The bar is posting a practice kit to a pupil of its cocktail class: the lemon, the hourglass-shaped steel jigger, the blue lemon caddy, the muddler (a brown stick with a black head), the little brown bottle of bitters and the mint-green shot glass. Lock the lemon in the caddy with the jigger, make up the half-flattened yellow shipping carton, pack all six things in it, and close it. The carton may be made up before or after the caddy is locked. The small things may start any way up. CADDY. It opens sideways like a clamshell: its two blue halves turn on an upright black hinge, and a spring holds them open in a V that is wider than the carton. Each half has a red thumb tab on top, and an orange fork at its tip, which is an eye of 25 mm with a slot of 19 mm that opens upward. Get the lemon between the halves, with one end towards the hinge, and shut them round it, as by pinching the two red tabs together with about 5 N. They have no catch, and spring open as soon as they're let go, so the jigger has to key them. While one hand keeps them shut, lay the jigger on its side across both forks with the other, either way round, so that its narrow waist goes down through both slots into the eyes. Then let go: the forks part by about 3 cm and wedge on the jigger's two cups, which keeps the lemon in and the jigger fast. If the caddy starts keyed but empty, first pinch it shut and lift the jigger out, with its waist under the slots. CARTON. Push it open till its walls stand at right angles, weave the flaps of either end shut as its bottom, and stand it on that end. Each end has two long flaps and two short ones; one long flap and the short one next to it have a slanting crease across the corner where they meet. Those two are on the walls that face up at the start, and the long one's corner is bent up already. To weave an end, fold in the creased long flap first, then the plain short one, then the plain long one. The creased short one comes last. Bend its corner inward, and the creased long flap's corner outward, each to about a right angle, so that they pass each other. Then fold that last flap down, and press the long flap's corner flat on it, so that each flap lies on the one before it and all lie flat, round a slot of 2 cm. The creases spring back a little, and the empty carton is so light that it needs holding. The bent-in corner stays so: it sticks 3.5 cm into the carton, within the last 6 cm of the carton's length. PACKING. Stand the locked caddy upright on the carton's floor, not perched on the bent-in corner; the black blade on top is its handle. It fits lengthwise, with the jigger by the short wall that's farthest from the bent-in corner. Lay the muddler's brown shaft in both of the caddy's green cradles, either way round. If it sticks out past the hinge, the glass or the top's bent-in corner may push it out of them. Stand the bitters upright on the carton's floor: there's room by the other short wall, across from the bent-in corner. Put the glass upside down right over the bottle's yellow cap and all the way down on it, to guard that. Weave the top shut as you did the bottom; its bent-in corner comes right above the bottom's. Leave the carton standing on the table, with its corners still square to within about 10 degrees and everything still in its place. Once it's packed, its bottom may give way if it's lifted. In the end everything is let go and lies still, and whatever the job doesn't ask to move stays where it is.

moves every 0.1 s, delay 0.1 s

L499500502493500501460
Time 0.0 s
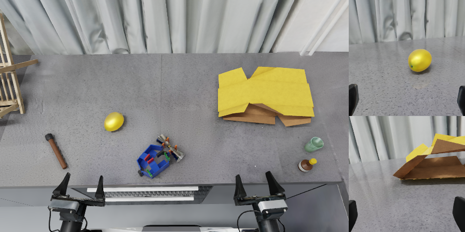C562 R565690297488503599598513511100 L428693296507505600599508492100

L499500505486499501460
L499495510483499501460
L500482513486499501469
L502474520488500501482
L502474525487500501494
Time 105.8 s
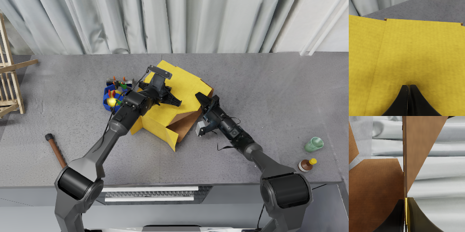C562 R522681367440499580501400499003 L497681373538566565586501449000

R501504501 L494507493496499501500
R501504501 L494507492496499501500
R501504501 L494507492496499501500
R501504501 L494507493496499501500
R501504501 L494507493496499501500
R501504501 L493507492496499501500
R501504501 L493507493496499501500
R501504501 L493507493496499501500
R501504501 L494507492496499501500
R501504501 L494507493496499501500
R501504501 L494507493496499501500
R501504501 L493507493496499501500
R501504501 L493507492496499501500
R501505501 L494507493496499501500
R501504501 L494507493496499501500
R501504501 L493507492496499501500
R501504501 L493507493496499501500
R501504501 L494507493496499501500
R500496502501500501536 L494507492496499501500
R498487502503500502536 L494507492496499501500
R498484502505500503524 L493507493496499501500
R499476501507500504505 L494507492496499501500
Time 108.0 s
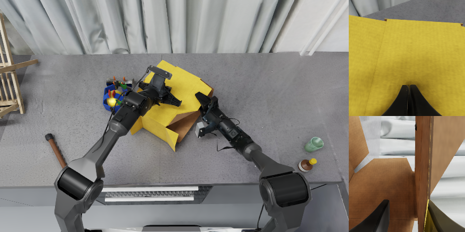C562 R521685368441504580499400504035 L497681373538565565586501449000

R511476486508500504500 L494507492496499501500
R523479472507500503500 L493507492496499501500
R526479467507499503500 L493507492496499501500
R525475472508500503500 L493507493496499501500
R513461486500498513462 L494507492496499502500
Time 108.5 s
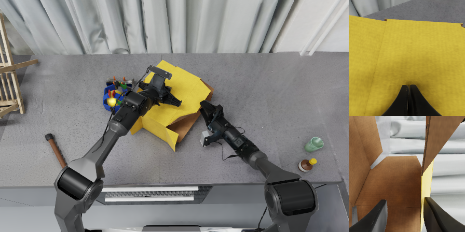C562 R528690358441509580497400509037 L497681373538565565586501449000

R503449496491497522462 L494507492496499502500
R498444502483498527478 L493507492496499501500
R497445505480500528500 L494507492496499502500
R498447506480504527500 L493507492496499502500
R498449506480507526500 L493507492496499502500
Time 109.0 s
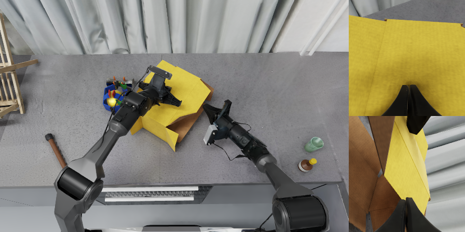C562 R528683357440517578521409536000 L497681373538565565586501449000

R494450510481509527500 L494507492496499502500
R490451514482512527500 L494507492496500502500
R485458520490509521500 L493507492496500502500
R483464523498505514500 L493507492496499502500
R487479516503500508500 L493507493496499502500
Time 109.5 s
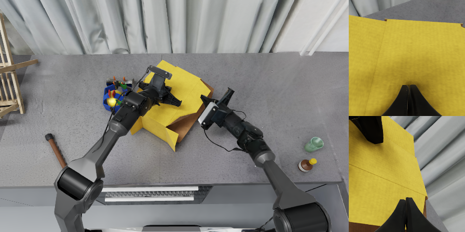C562 R525675362447526581551434555000 L497681373538565565586500449000

R494492509504499505500 L494507492496499501500
R499496503505499506500 L493507492496499502500
R499496500506498507500 L493507492496499502500
R500495499504499511500 L494507492496499502500
R502494500502501515500 L493507492496499502500
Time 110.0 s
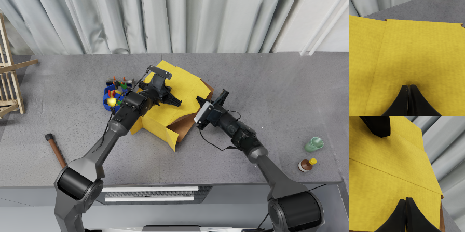C562 R523682364446528580553438558000 L497681373538565565586500449000

R503496501500502518500 L493507492496500502500
R502500503498503519500 L494507492496500502500
R500501505498503519500 L494507492496499502500
R497499507498503520500 L493507492496499502500
R493495509497503521500 L493507492496499502500
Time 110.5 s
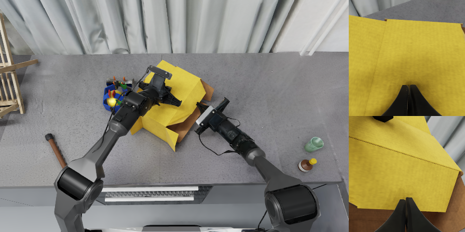C562 R523692363446527579566456560000 L497681373538565565586500449000

R488491511498503522500 L493507492496499502500
R483483513498503524500 L494507492496499502500
R479476515499503525500 L494507492496500502500
R477467518499503526500 L493507492496500502500
R476460520499503527500 L493507492496499502500
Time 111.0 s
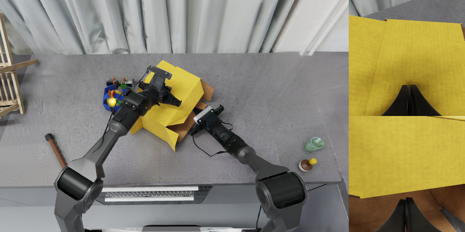C562 R519702365446530579578484560000 L497681373538565565586500449000

R484459517503502521500 L493507492496499502500
R492460512506501514500 L494507492496499502500
R503460499509500508500 L494507492496499502500
R511458488510500507500 L493507492496499502500
R524456477510500506500 L494507492496500502500
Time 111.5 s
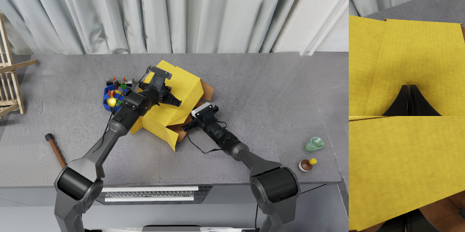C562 R515703366445530578582502557000 L497681373538565566586500449000

R533453472511500506500 L494507492496500502500
R540454494513500506500 L494507492496499502500
R543458517514500506500 L493507492496499502500
R544462535514500507500 L493507492496499502500
R543464542514499506500 L494507492496500502500
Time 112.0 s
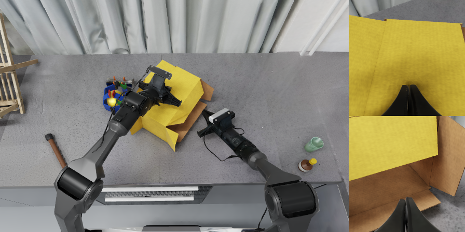C562 R531700362448529580584503554000 L497681373538565566586500449000

R538467546514498505500 L493507492496499502500
R535468548513496504500 L493507492496499502500
R515469547513496504500 L494507492496499502500
R497469545512496504500 L494507492496499502500
R486468536512497503500 L493507492496500502500
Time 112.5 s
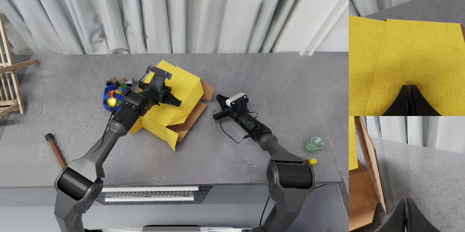C562 R545702380447524581584504554000 L497681373538565566586500449000

R483467529511497503500 L494507492496500502500
R488465518510498503500 L493507492496499502500
R494462511510499503500 L493507492496499502500
R499460506510499503500 L494507492496499502500
R500459505511499503500 L494507492496499502500
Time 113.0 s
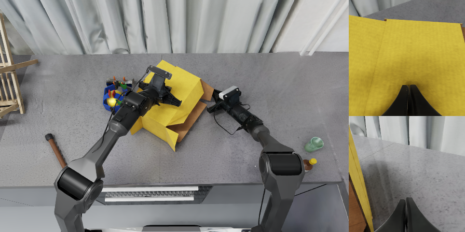C562 R540705388446524580583503555000 L497681373538565566586500449000

R500458505511499503500 L494507492496500502500
R500459505511499503500 L494507492496500502500
R500459505511499503500 L493507492496499502500
R500459505511499503500 L493507492496499502500
R500459505511499503500 L494507492496499502500
R500459505511499503500 L493507492496499502500
R500463503510499503500 L494507492496500502500
R501470501508499503500 L494507492496500502500
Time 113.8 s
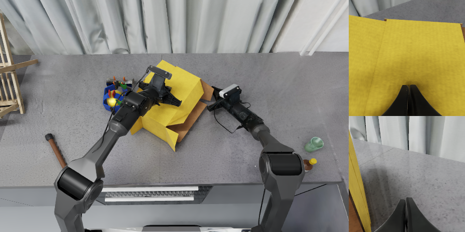C562 R539700389445520581583502556000 L497681373538565566586500449000

R502481501505500502500 L493507492496499502500
R503487501503500501500 L493507492496499502500
R503489501 L494507492496499502500
R503489501 L494507492496499502500
R503490500 L494507492496500502500
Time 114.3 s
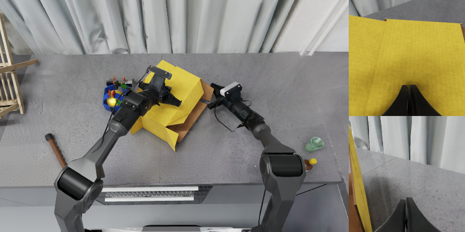C562 R539697389444518581582501557000 L497681373538565566586500449000

R503490500 L494507492496500502500
R503490500 L493507492496499502500
R503490500 L493507492496499502500
R503490500 L494507492496499502500
R502492500 L494507492496499502500
R500494500 L493507492496500502500
R500497500 L494507492496500502500
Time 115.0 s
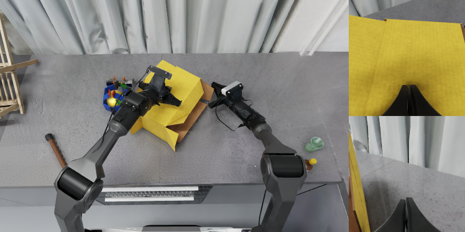C562 R540695390444516581583501556000 L497681373538565566586500449000

L493507492496499502500
L494507492496499502500
R504487500499501499500 L494507492496499502500
R508474500497501499500 L494507492496500502500
R507456493496503498500 L494507492496500502500
R504446487496505498500 L493507492496499502500
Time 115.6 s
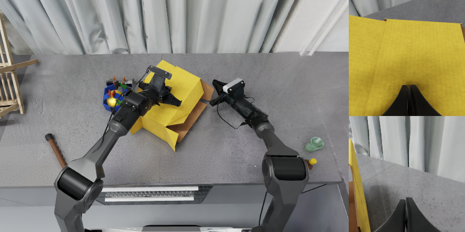C562 R541689389444517581582501557000 L497681373538565566586500449000

R492463465496504498500 L494507492496499502500
R481485446495503498500 L494507492496499502500
R476515441494501498500 L494507492496500502500
R476533446494500498500 L494507492496500502500
R483540461495500498500 L493507492496499502500
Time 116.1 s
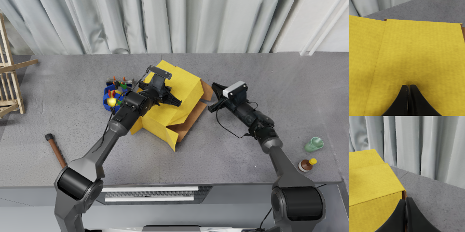C562 R535674370444519581582501557000 L497681373538565566586500449000

R489542472496501498500 L494507492496499502500
R492538481497501498500 L494507492496499502500
R492534484497500498500 L493507492496500502500
R488526498 L493507492496500502500
R484519510498499499500 L494507492496499502500
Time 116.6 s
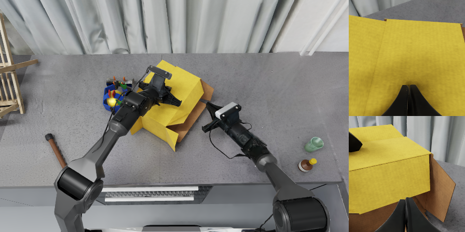C562 R531685359445522581583501556000 L497681373538565566586500449000

R484516516 L494507492496499502500
R486518518 L493507492496499502500
R486523515497499499500 L494507492496500502500
R484527513 L494507492496500502500
R482529512498499498500 L493507492496499502500
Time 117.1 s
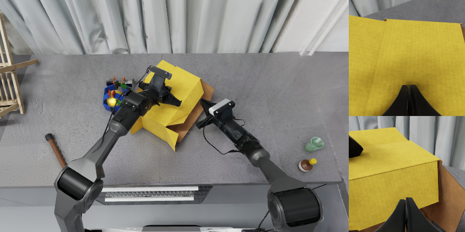C562 R526686364444520581582501557000 L497681373538565566586500449000

R480527511 L493507492496499502500
R479523511 L494507492496499502500
R477519512500499499500 L494507492496499502500
R476516512 L493507492496499502500
R474515512 L494507492496500502500
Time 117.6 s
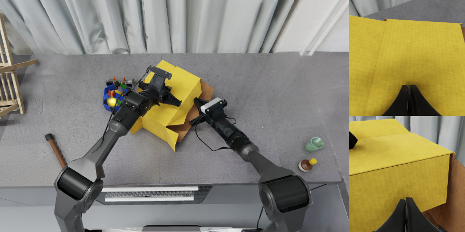C562 R520691369446520581583500556000 L497681373538565566586500449000

R480514508499497498500 L494507492496500502500
R486513503499497498500 L494507492496499502500
R497512489498497498500 L494507492496499502500
R505512477497497498500 L494507492496500502500
R517510466497498498500 L494507492496500502500
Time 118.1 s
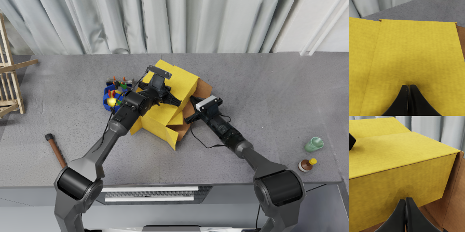C562 R518693369445521581583501556000 L497681373538565566586500450000

R528505462 L494507492496500502500
R538506486499500500500 L494507492496500502500
R542510510499500500500 L494507492496500502500
R543513528499500501500 L494507492495499502500
R542515536 L495507492495499502500
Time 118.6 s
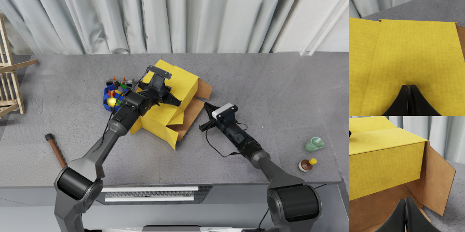C562 R532691364447520583584501554000 L497681373538565566586501449000

R539517540499498501500 L495507492496499501500
R536516542500497500500 L495507492496500502500
R515516542500497500500 L495507492496500502500
R496516542499497500500 L495507492496499502500
R484516535 L495507492496499502500
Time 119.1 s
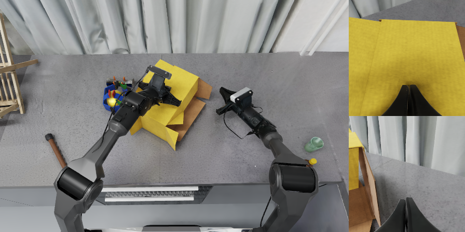C562 R547692384446515583584499555000 L497681373538565566586501449000

R481517528 L495507492496499501500
R486517516497500500500 L495507492496500502500
R492515507497500500500 L495507492496500502500
R498513503 L495507492496500502500
R500510503 L495507492496499502500
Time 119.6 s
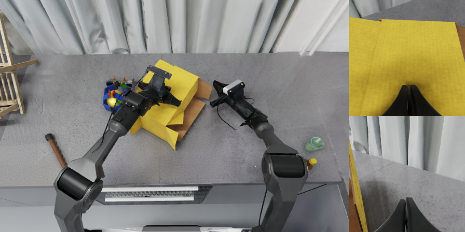C562 R541694390444516581582500557000 L497681373538565566586501449000

R500509503 L495507492496499502500
R500510502 L495507492495499501500
R500510502 L495507492496500502500
R500511502497501500500 L495507492496500502500
R500511502 L495507492496499502500
R500511502 L495507492496499502500
R500511502 L495507492496500502500
R500511502 L495507492496500502500
R500509502 L495507492496500502500
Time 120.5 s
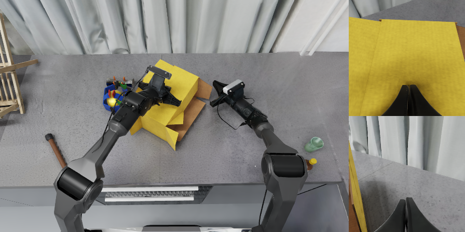C562 R541694391444516581582500557000 L497681373538565566586500449000

R499505501 L495507492496500502500
R499502500 L495507492496500502500
L495507492496500502500
L495507492496499502500
L495507492496499502500
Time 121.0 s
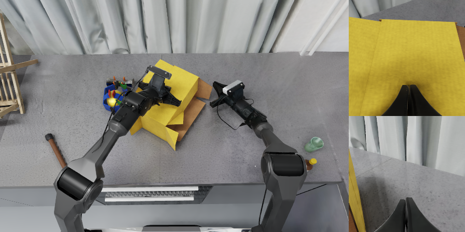C562 R542696391445518581583501556000 L497681373538565566586501449000

L495507493496500501500
L496507494496500502500
L496507494496500502500
L496506494496499501500
L496507494496499502500
L496507494496499502500
R492501495500499500500 L496507494496500502500
R484503489499498500500 L496507494496500502500
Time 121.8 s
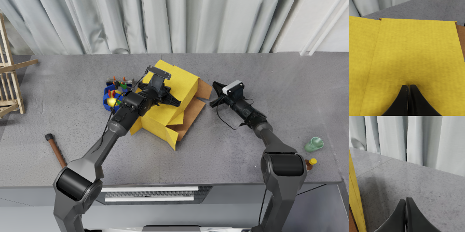C562 R541696391444517581583501556000 L496681372538565565586500449000

R482504482499497500500 L496507494496500502500
R482501477500497499500 L496506494496500502500
R482497475 L496507494496499502500
R483494475503498500500 L496507494496499502500
R478493477503498500500 L496507494496499501500
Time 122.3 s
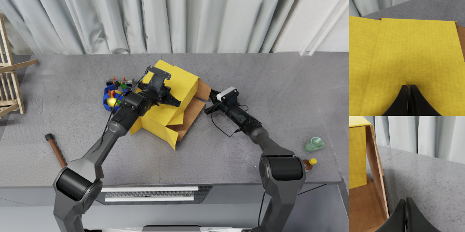C562 R536700384443521580582503557000 L496681372538565565586500449000

R473493479503497500500 L496507494496500502500
R469492485503497500500 L496507494496500502500
R469492489503498499500 L496507494496499502500
R469491496503498499500 L496506495496499501500
R468490500504497499500 L496506495497499501500
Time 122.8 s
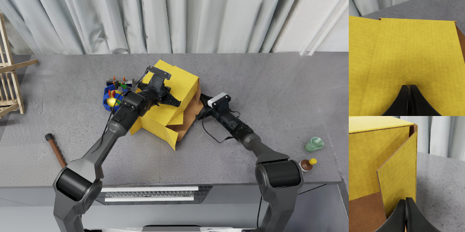C562 R526699378443520580582503557000 L496681372538566565586500449000

R476490501504497499500 L496507495497500502500
R482491499504496499500 L497507495497500501500
R496494488503496499500 L497507495497500501500
R505494477502496499500 L497507495497500501500
R515496462501496499500 L497507495497500501500
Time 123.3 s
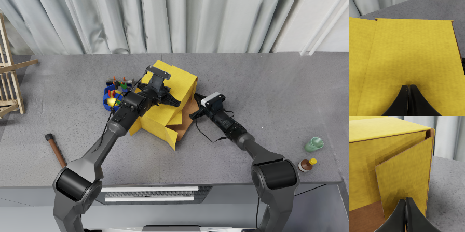C562 R522699376443521580582503557000 L496681372538566565586500450000

R523497454500497498500 L498507495497500501500
R523511453496498495500 L498507495497500501500
R517527455491498492500 L498506495497499501500
R510537461489497491500 L497507496497499501500
R507542466489497490500 L497507495497499501500
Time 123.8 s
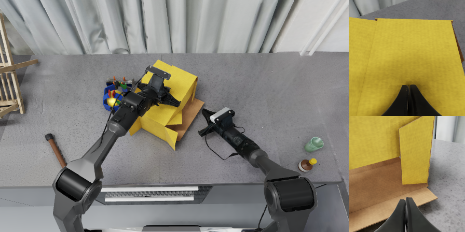C562 R530702360444529578582504557000 L496681372538566565586500449000

R505537478493498493500 L498506495497500501500
R503531487497498495500 L498507495497500501500
R501520494499498497500 L497507495497500502500
R499514497 L497507495497500501500
R499510497 L498506495497499501500
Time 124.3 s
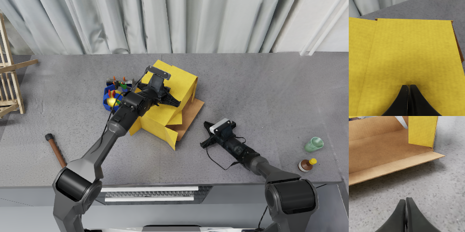C562 R532712353446539575582502558000 L496681372538566565586500449000

R498509497 L497507495497499501500
R498509497 L498507495497499501500
R498509497 L498506495497500502500
R498509497 L498506495497500502500
R498509497 L497507495497500502500
R499507497 L498506495497500501500
R499504498 L498507495497500501500
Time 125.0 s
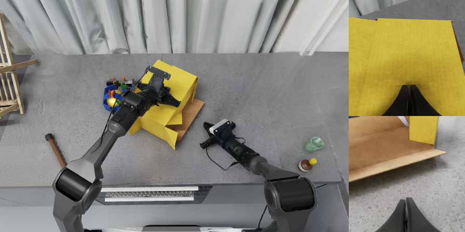C562 R532714353446539574581502558000 L496681372538566565586500450000

R499502499 L498507495497500501500
L497507495497500501500
L497506496497500501500
L498506495497500501500
L498506495497499501500
L498506495497499501500
L498507495497499501500
L498507495497500502500
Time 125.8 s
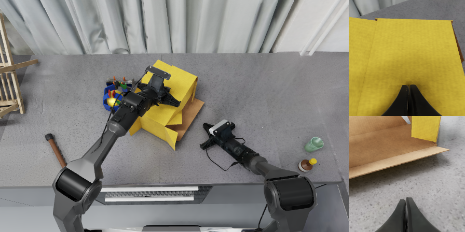C562 R531714352445539574581502559000 L496681372538566565586500450000

L498506495497500502500
L498506495497500502500
L498507495497500501500
L497507495497500502500
L498506495497500502500
L498506495497500501500
L497506495497500501500
R495500507502500500500 L497507495497500502500
R490500514 L498507495497500502500
R484502517503499500500 L498507495497500501500
R481503516 L497506495497500501500
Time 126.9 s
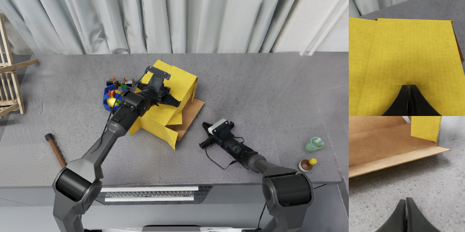C562 R530715355445539574580501559000 L496681372538566565586500450000

R479501515 L498507496497500502500
R477501514501500501500 L497507496497500502500
R477500513 L497506495497499501500
R478498512 L498506495497500501500
R487491507 L498507495497500501500
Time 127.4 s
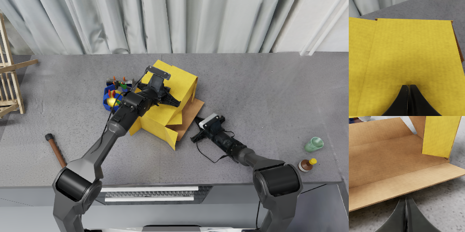C562 R522715361443535575580500560000 L496681372538566565586500449000

R495483503 L497507495497499502500
R494476503 L497507496497499502500
R490469505 L498506495497500501500
R484465509 L498507495497500501500
R480463511504500502500 L497507495497500502500
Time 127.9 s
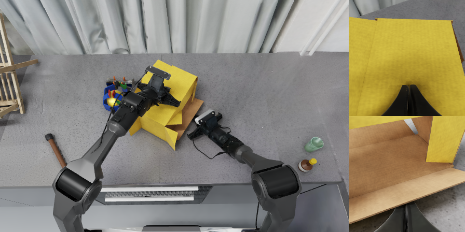C562 R519714363446540574580500559000 L496681372538566565586500450000

R476466512504499502500 L498507495497500502500
R473466513505499503500 L498506496497500501500
R478471510505499504500 L498507495497500501500
R484476505504499504500 L498506496497500502500
R500476485503499503500 L499506496497500501500
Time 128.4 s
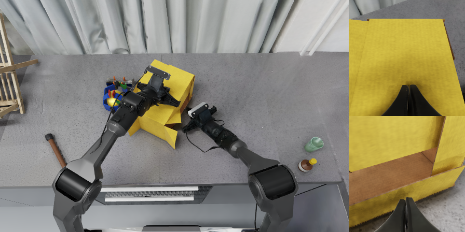C562 R514709368446540574580498559000 L496681372538566565586500450000

R513473467502499503500 L499506495497500501500
R511477450502497505500 L499506495497500501500
R506485442503496506500 L499506496497500501500
R496494439504495507500 L499506496497500501500
R489500438506495507500 L499506495497500501500
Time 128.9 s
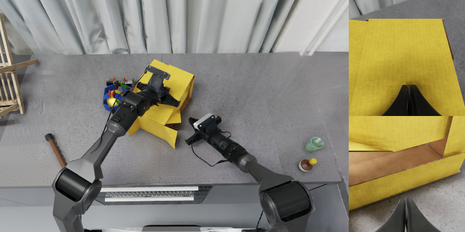C562 R517705351442537572578502562000 L496681372538566565586500450000

R483501438507494505500 L499506495497500501500
R480500439508495504500 L499506496497500501500
R477495448508496503500 L499506496497500501500
R475492456507498502500 L499506495497500501500
R473488465506499501500 L499506495497500501500
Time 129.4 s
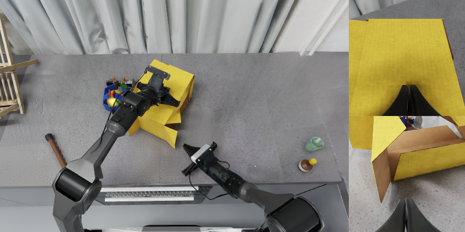C562 R509707326434530569573501569000 L496681372538566565586500450000

R472487470504499501500 L499506495497500501500
R465491487 L499506496497500501500
R458497501 L499506496497500501500
R461501513 L499506496497500501500
R469505517 L499506496497500501500
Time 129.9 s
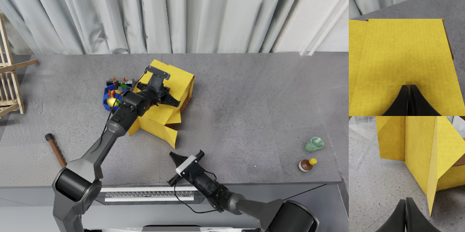C562 R496703319434525570572499569000 L496681372538566565586500450000

R490505517499499500500 L499506496497500501500
R506503516 L499506496497500501500
R517501516 L499506496497500501500
R519501515 L499506496497500501500
R519501515 L499506496497500501500
